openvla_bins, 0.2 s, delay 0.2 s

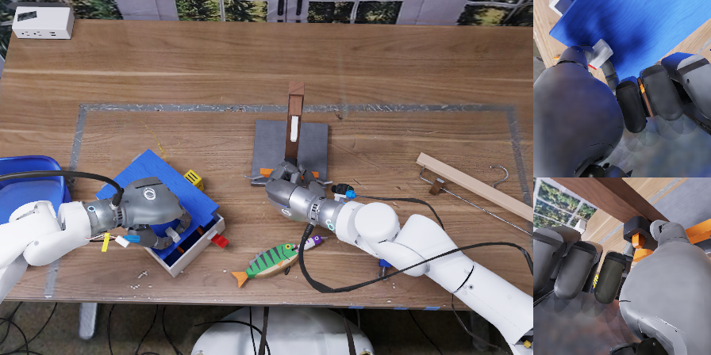R 49 -20 1185, 2 -78 62, 100 2 -1, 24, tips -70 -145 225, -70 -180 228, -35 -148 128, -15 -150 123, 1 -156 118. L -177 114 1107, 6 45 89, 59 -73 34, 13, tips -53 159 217, -53 180 218, -27 155 120, -5 155 118, 13 161 109. Camera 1195, 0 -40 -92

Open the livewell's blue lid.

127 138 121 128 128 128 0 128 128 128 128 128 128 128 128 128 128 128 128 128 128 128 119 112 113 128 127 126 16 128 128 128 128 128 128 128 128 128 128 128 128 128 128 128
